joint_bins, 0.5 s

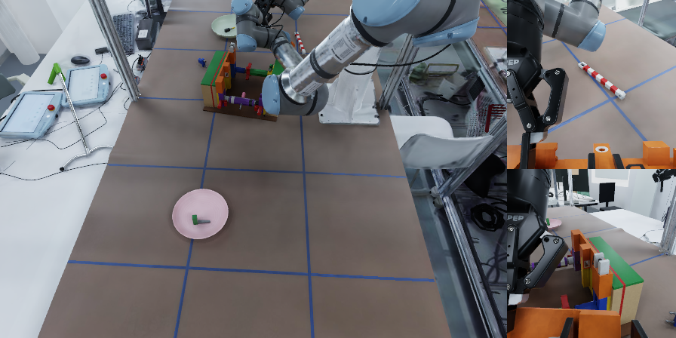R joints 39 -90 96 7 101 -337, 450 -292 201, 44 77 -46, 86 -51 -2, 60. L joints -30 -158 -61 -132 -140 29, 361 -231 206, -36 -57 -74, -85 52 1, 21. Camera 377 1112 1026, 3 -58 -82, -100 -4 0

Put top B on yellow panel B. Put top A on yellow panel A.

131 116 136 132 131 129 175 128 128 128 128 128 128 1
